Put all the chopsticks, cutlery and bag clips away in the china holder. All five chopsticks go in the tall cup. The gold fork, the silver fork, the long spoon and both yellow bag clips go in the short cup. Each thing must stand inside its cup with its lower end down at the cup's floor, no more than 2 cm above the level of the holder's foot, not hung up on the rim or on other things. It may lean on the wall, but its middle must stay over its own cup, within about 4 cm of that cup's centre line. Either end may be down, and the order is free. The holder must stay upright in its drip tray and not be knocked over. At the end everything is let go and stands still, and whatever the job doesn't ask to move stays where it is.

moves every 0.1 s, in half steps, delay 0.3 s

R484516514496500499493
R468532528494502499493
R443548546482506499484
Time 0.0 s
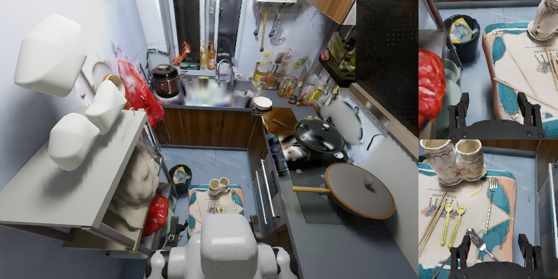C548 R570790333487559580598499517072e588720209 L457789328509558581599497490072e445718200

R425560556468510499487
R411556570462512501480
R409558572458512498486
R412558576460512498487e412578647
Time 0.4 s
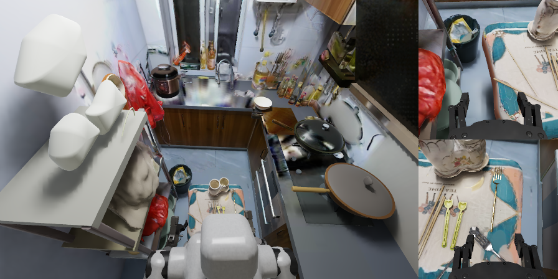C548 R561801340491571570599499513056e581732219 L457789328509558581599497490072e445718200

R418560575462512499493e416552652
R440556568470508498500
R464528539486504502500e470510570 Le500500500
R494510511e507506521 Le500500500
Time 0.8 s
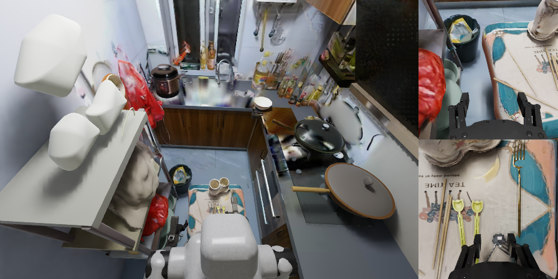C548 R544815353499590544600499503038e565747243 L457789328509558581599497490072e445718200

R504502501e518504505 Le500500500
Re518502503 Le500500500
R487522522492502499500
R485534534490502499500
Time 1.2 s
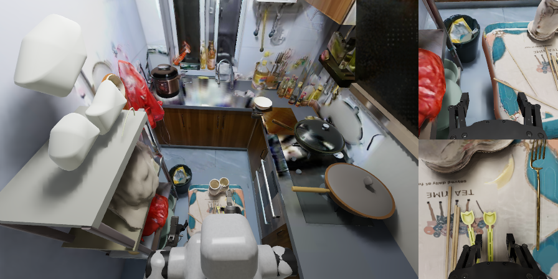C548 R540818358499592538600501501037e559750257 L457789328509558581599497490072e445718200

R485532534494500501500
R495520518
R497506506e512502512
Re514502504
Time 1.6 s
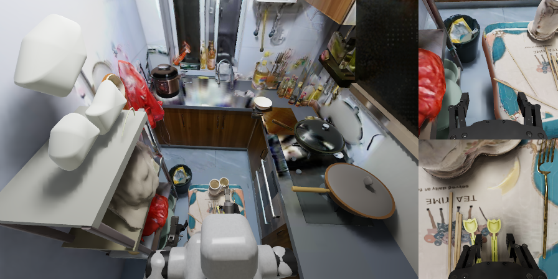C548 R538823363500594534600500500037e559751263 L457789328509558581599497490072e445718200

R504500501
hold
hold
hold
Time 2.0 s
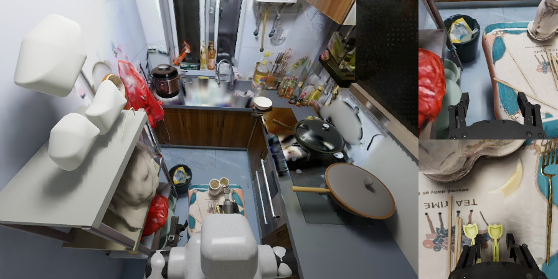C548 R537824364500594534600500500037e561751266 L457789328509558581599497490072e445718200

R506524503
R509548507
R508548503
R502532500e532502519
R498518500500500500487e534502515
R502510500501498496487
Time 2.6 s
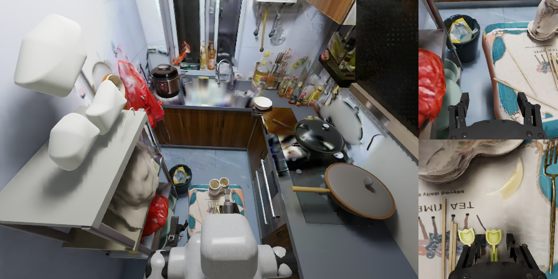C548 R539831364500594534600500500037e563751267 L457789328509558581599497490072e445718200

R498504500500498498468
R500500500500500500474
R502500500500500500477
R502500500500500500477
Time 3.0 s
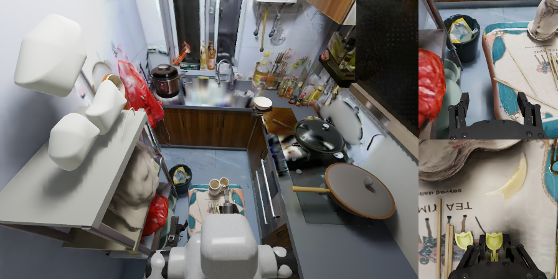C548 R538833364500594534600500500023e567752269 L457789328509558581599497490072e445718200

R500500500500500500477
R500476502
R499450504
R497414518518498505490e535502481
R496392528531494507490e561502470
R501390533542490504490
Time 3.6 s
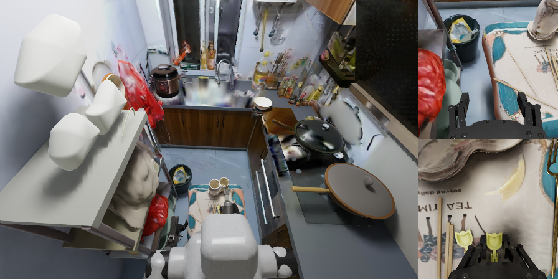C548 R539828365501594534600499501023e569752268 L457789328509558581599497490072e445718200

R494394540551488507490
R498404544553486508490
R497408546551486507490
R496412554551488507490
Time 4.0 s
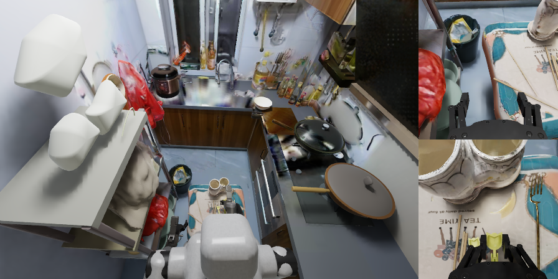C548 R538806373493579560600504506023e579751263 L457789328509558581599497490072e445718200

R498416558551488507490
R499422564552488505490
R500426571552488505490
R499434577550488505490
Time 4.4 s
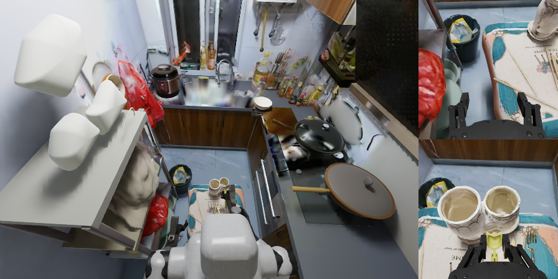C548 R537786385482549585598506517023e592749261 L457789328509558581599497490072e445718200

R502440583550488505490
R504454585538492503490
R504466585528494502490
R500476569516496502490
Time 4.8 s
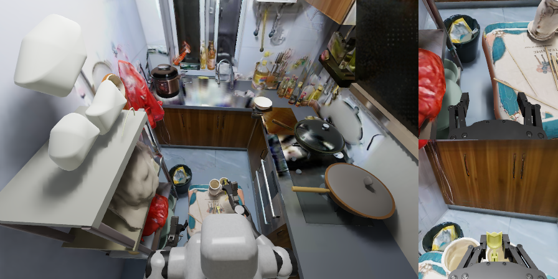C548 R537772398474517595597503526023e595748267 L457789328509558581599497490072e445718200

R502490555506500501490
R500496528
R501498510
hold
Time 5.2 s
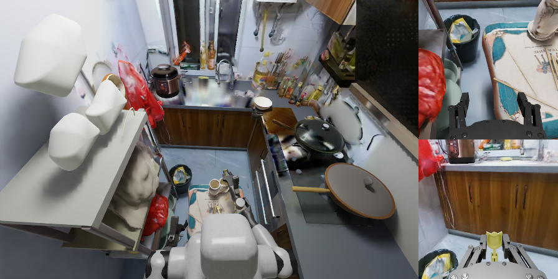C548 R538765415470499595595500530023e591748279 L457789328509558581599497490072e445718200

hold
hold
hold
hold
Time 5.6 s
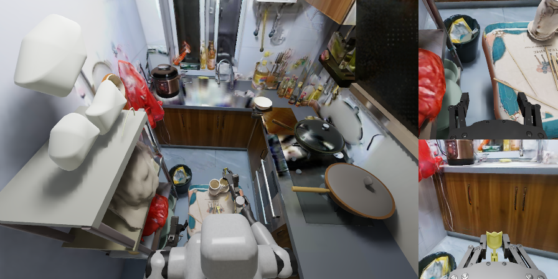C548 R538765416470498595595500530023e590748282 L457789328509558581599497490072e445718200

R502528498
R505558497
R505588495
R505598495
R505594495
R505582497
R502560498
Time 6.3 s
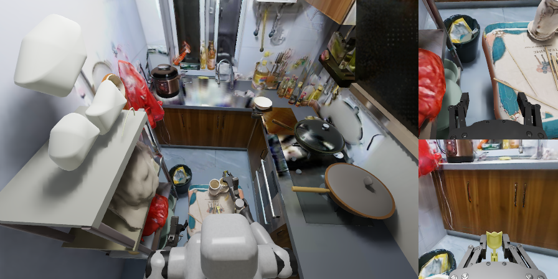C548 R539779415470497595596501530023e586748284 L457789328509558581599497490072e445718200

R500544498
R500532500
R500530500
R500518500498500498514
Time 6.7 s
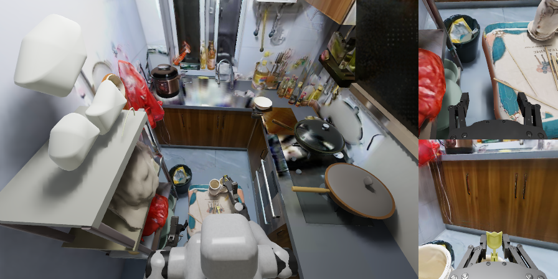C548 R540791415470498596596500530023e580748289 L457789328509558581599497490072e445718200

R500508500498500498514
R498500500500498500512
hold
hold
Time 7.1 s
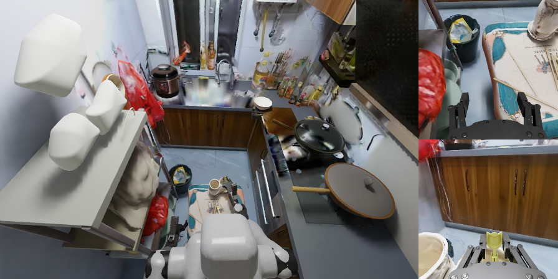C548 R540796415471499596596500529033e577747292 L457789328509558581599497490072e445718200

hold
hold
R508498475498502500500
R514498447494502499500
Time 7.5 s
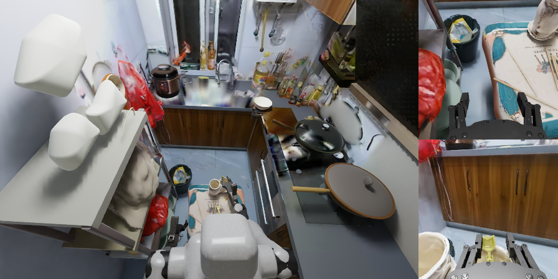C548 R540796414470499595595500530036e579747289 L457789328509558581599497490072e445718200

R505508422478506497500
R494510414464512495500
R476506416458512496500
R469510423456514498500
R461516436454516497491
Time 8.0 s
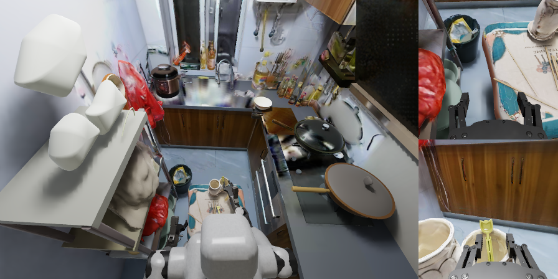C548 R542798404475512596597502525036e585749278 L457789328509558581599497490072e445718200

R454522443454516497491
R446526452454516497487
R444534456452516495491
R442538467454516495495
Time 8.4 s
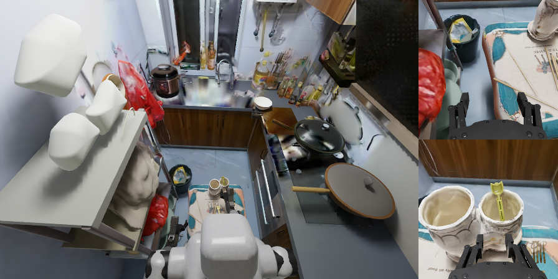C548 R535804387488549586599505511029e583751265 L457789328509558581599497490072e445718200

R445540476454518497500
R453550479458516496500
R456554484466512497500e447488561
R473552490478508499500e486492555
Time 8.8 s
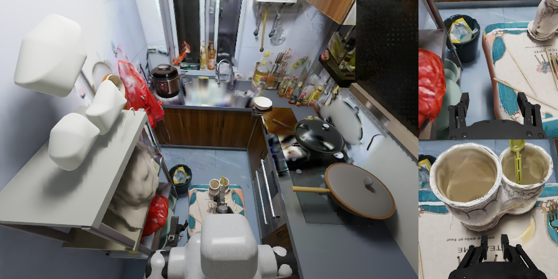C548 R524814379500577564600502498021e568751268 L457789328509558581599497490072e445718200

R488542500492502497500
R496524499
R497508495
R498496502
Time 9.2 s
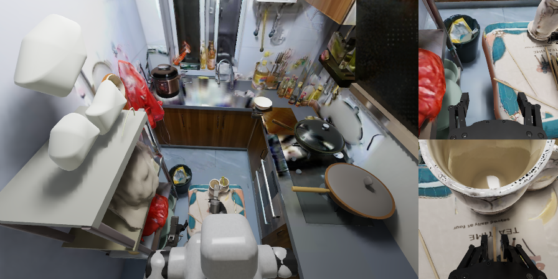C548 R518823377504586550600501491021e559750277 L457789328509558581599497490072e445718200

R498496502
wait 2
R502522502
R505544505
R506544501
R506532499e522498527
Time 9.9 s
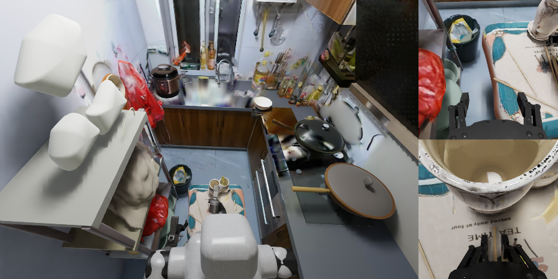C548 R517826377504586550600501491021e559750279 L457789328509558581599497490072e445718200

R504520501500498498487e527498526
R508514501501496496487
R502506500500500500485
R502504498498500500492
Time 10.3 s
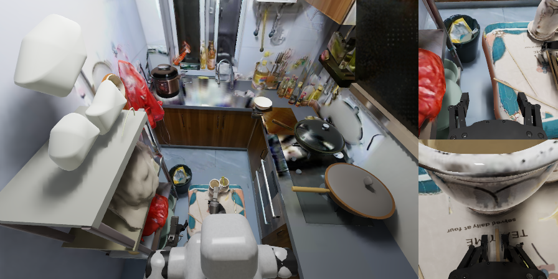C548 R517832377504587550600501491018e561749282 L457789328509558581599497490072e445718200

hold
hold
hold
R502478498
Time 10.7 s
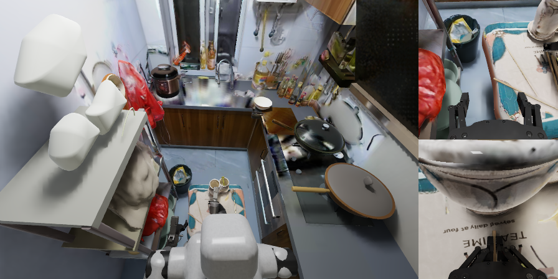C548 R518833377504587550600500492004e562749283 L457789328509558581599497490072e445718200

R502454500
R499416504512498502496e541508484
R501392504522496503496e556510474
R497380506536490503496
R491378507546486507496
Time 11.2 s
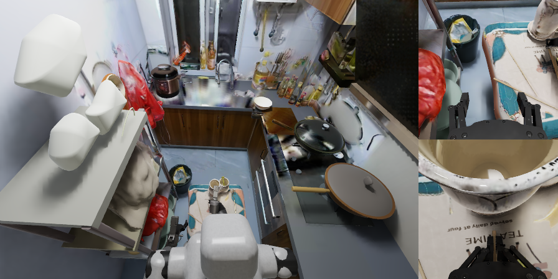C548 R518824377504586551600501492004e566750281 L457789328509558581599497490072e445718200

R493382505550484505496
R493384505550486505496
R491384507549486507496
R490386511550484505496
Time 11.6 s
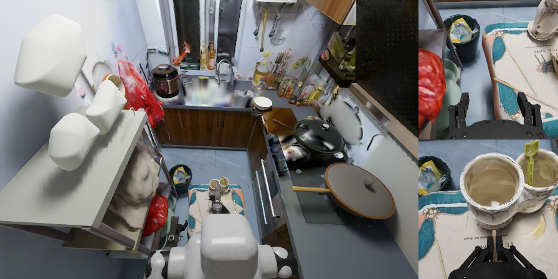C548 R518799380497566575600504501004e578751275 L457789328509558581599497490072e445718200

R490386517550484505496
R489388521550486505496
R491388531550486505496
R490392539550486505496
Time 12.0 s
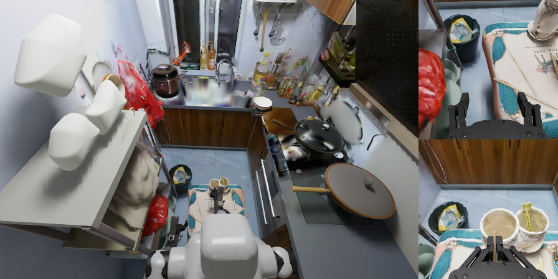C548 R516774383485533593599507513004e590749273 L457789328509558581599497490072e445718200

R492402555550486503496e497496532
R489412565546486503496e484498542
R497436578532494503496
R498456583522496501496
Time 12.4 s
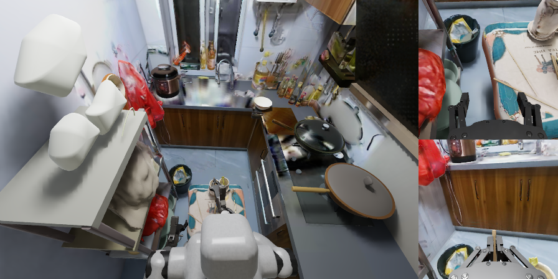C548 R514751391474496597597503526004e593747278 L457789328509558581599497490072e445718200

R498476568512498502496
R502492555
R500496526
R501496508
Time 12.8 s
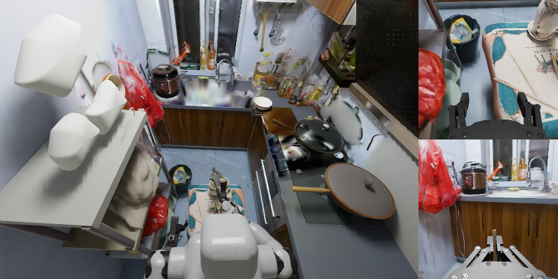C548 R513741407471479593595500530004e590746287 L457789328509558581599497490072e445718200

hold
hold
R498528498
R497556495
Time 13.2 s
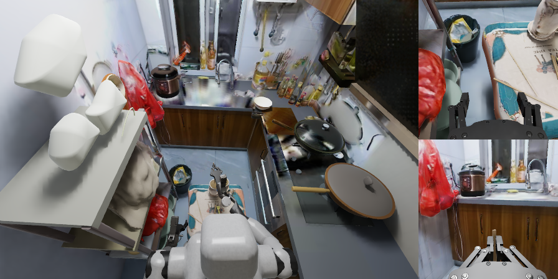C548 R513740410471478593596500530004e587746290 L457789328509558581599497490072e445718200

R495584491
R495598489
R495606491
R495604491
R495586493
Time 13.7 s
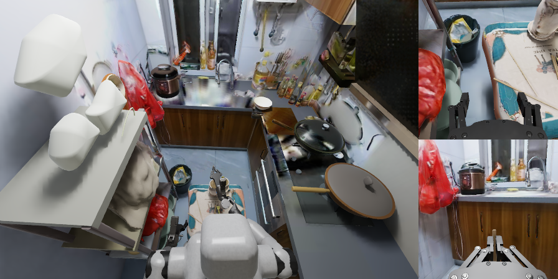C548 R513754409471477593596501530004e583747290 L457789328509558581599497490072e445718200

R497570495
R498550498
R498538498
R498530500
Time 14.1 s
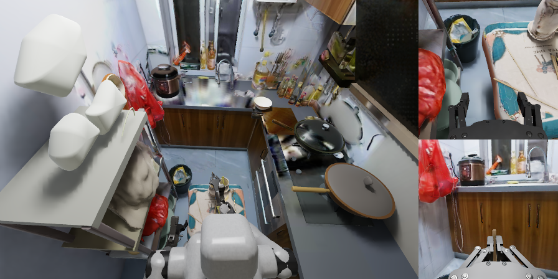C548 R513770408471478593596501529004e576747291 L457789328509558581599497490072e445718200

R496530499
R498518500502498498515
R498508500500498498515
R500502500500500500511
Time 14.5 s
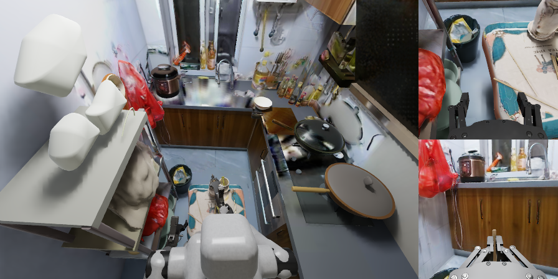C548 R513778407471478593596501530004e571746294 L457789328509558581599497490072e445718200

hold
hold
hold
hold
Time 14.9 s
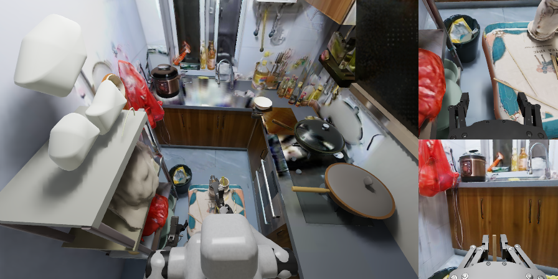C548 R513779407471478593595500530017e569746295 L457789328509558581599497490072e445718200

R506502473496500499500
R514504445494502499500
R517518426478504497500
R511528421460506496500
R509526424454508497500
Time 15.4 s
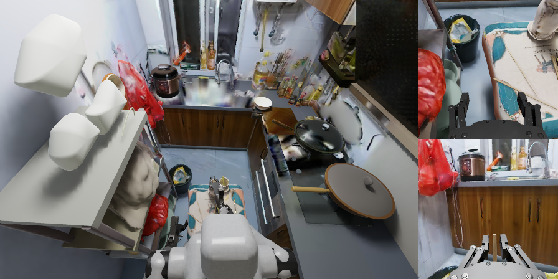C548 R514779403472480594596500529017e574747289 L457789328509558581599497490072e445718200

R505524434452510497500
R507526440450512497500
R506530442450512497500
R506534446450510497500
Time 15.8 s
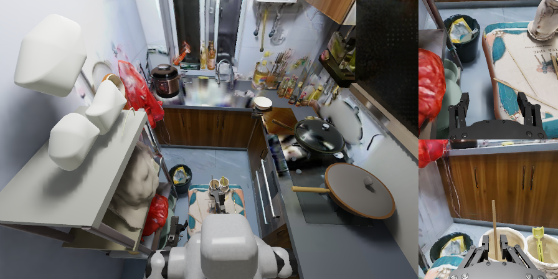C548 R517788388478514597598505522017e586750274 L457789328509558581599497490072e445718200

R507536449450510497500
R505536450450512497505
R503538452450512497505e448508482
R502542456450512497500e439508491
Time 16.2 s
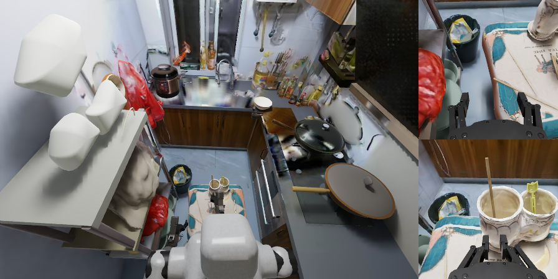C548 R518797377487551585599507511017e585750267 L457789328509558581599497490072e445718200

R506546456450514497500
R506550460448512495500
R505550464448512495500
R504556470456512496500
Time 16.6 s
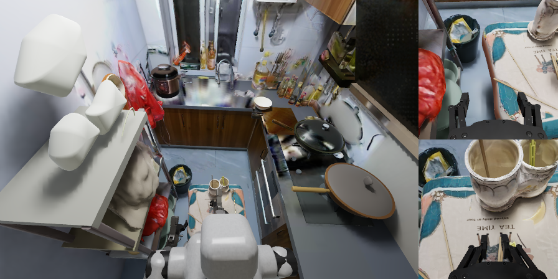C548 R519807366495580560600506500021e575752266 L457789328509558581599497490072e445718200

R504564470462510497500e468494540
R505560479476506497500e499498538
R509546493490502497500
R505528495
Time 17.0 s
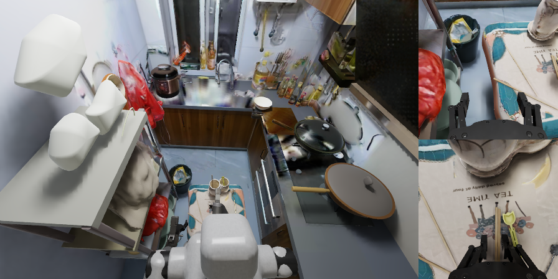C548 R518819357500596530600502491021e563751270 L457789328509558581599497490072e445718200

R504510499
hold
hold
hold
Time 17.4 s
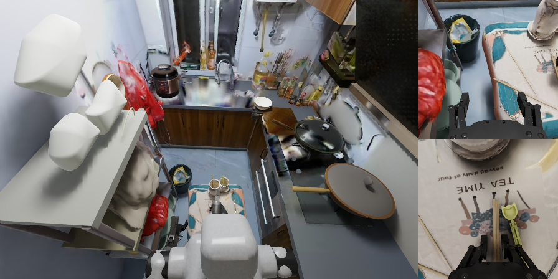C548 R519825357502597525599501490021e563751274 L457789328509558581599497490072e445718200

R505524505
R507546509
R509544505
R506532503e519498523
R504518501500498498488e521498521
R508512501501498496488
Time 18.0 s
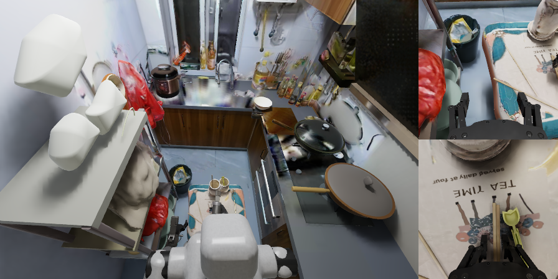C548 R520830358502597526599501490021e564751276 L457789328509558581599497490072e445718200

R500504500500498500482
R500502500500500500488
R502500498500500500491
R500500498500500500491
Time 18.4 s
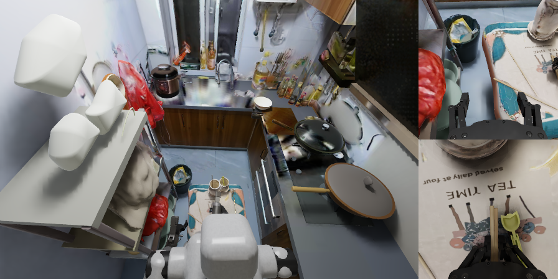C548 R520834358503597526600500490011e567751279 L457789328509558581599497490072e445718200

R500500500500500500491
R500474500
R500448502
R498406516514500500491
R495378523528498500491e522506471
R495370532544496500491e541504468
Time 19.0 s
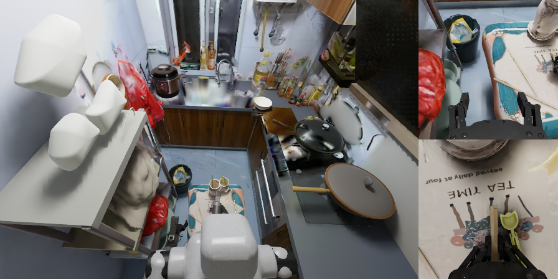C548 R521829358503597526600499491010e568751278 L457789328509558581599497490072e445718200

R497372538553494499491
R492376539555492500491
R491378545557492500491
R493382549557492498491e532498488
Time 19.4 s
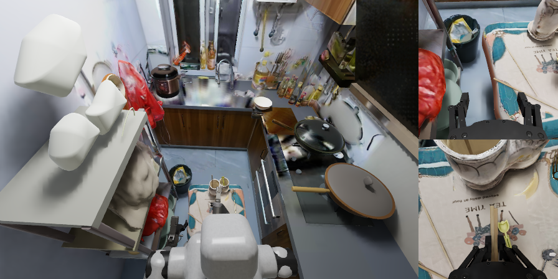C548 R521803366503585552600501493010e574751273 L457789328509558581599497490072e445718200

R494384554557492498491e523498493
R494388556555494500491
R497392562555494498491
R497394576557494498491
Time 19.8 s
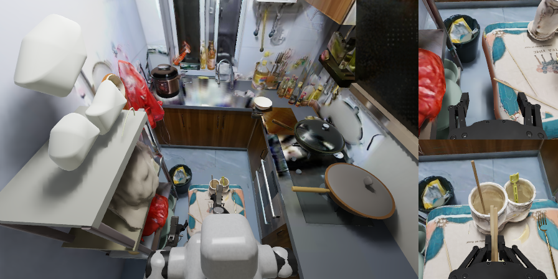C548 R520777377500555583600502498010e582751272 L457789328509558581599497490072e445718200

R498404583555494498491
R500428587541496498491
R501450591527498498491e479492549
R503476577514500498491e475496537
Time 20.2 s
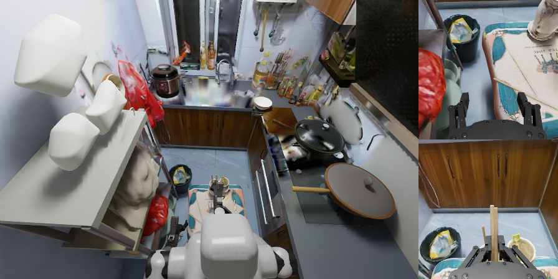C548 R519755392496517599600502503010e585749279 L457789328509558581599497490072e445718200

R506500559506502499491
R504506529
R501500508
hold
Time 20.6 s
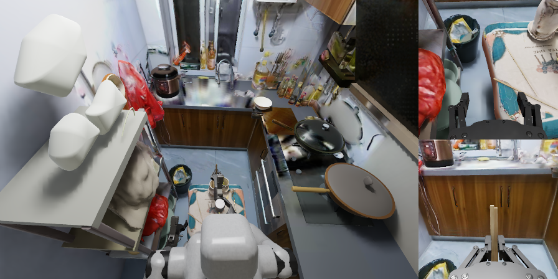C548 R519750408495504600600500505010e583748287 L457789328509558581599497490072e445718200

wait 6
R502526500
R504554499
R503586494
R501600490
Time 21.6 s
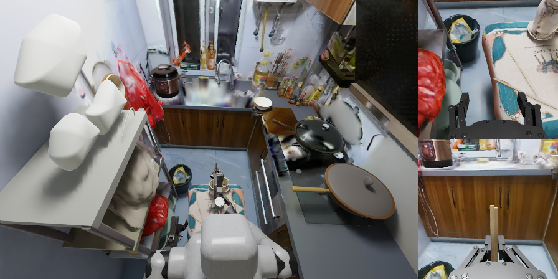C548 R519751409496503600600500504010e582748288 L457789328509558581599497490072e445718200

R503606490
R503606490
R503590492
R501572494
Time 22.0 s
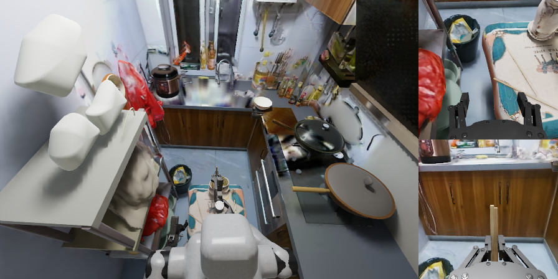C548 R521768408496503600600501504010e579748287 L457789328509558581599497490072e445718200

R501550496
R498540498
R498532498
R498530498
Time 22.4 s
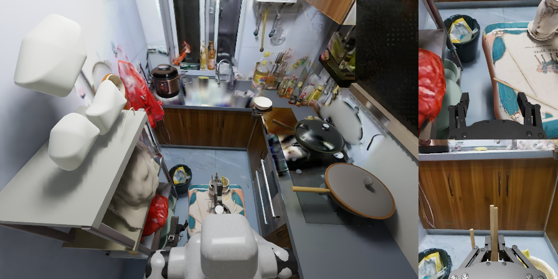C548 R521782407496503600600500504010e575749287 L457789328509558581599497490072e445718200

R498518500500498500514
R498508500500498500514
R498502500500500500511
Re507496509
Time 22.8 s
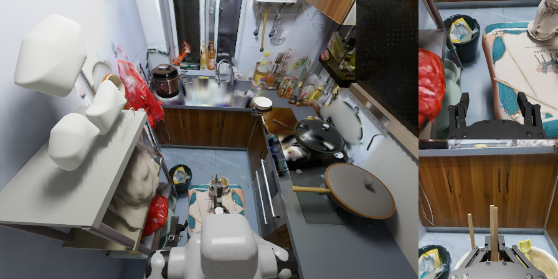C548 R521788407496504600600500504011e572748288 L457789328509558581599497490072e445718200

Re507496509
hold
R504502499
R504502499
